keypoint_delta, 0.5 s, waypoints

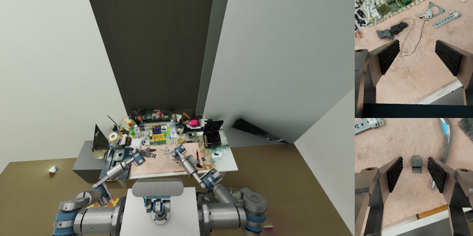R 25 1354 665, 9 94 32, 96 0 -27, 42. L -209 1246 674, 19 88 43, 92 0 -40, 60. Camera 1377, 1 74 67, 100 -2 0

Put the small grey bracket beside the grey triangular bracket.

R500504501504500499495500502 L500500500504500498496500502
